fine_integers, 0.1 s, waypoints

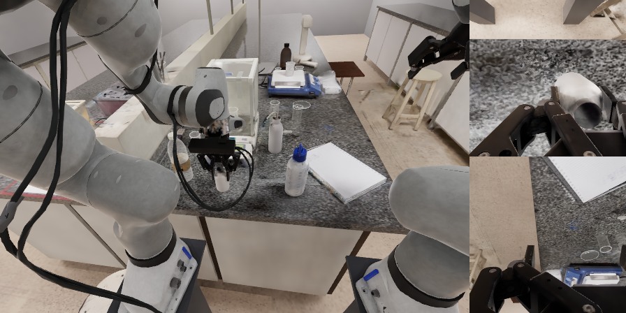R 353 -357 404, 49 1 -87, 3 100 3, 88. L 253 178 113, -17 0 -98, 0 100 0, 44. Camera -234 18 629, 75 16 -65, 15 -99 -7
35260,-35731,40359,444,26332,261,8760,25322,17831,11280,41,-29679,35,4450

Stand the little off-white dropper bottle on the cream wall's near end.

35260,-35731,40359,444,26332,261,8760,25949,26041,19715,52,-29655,-8,434
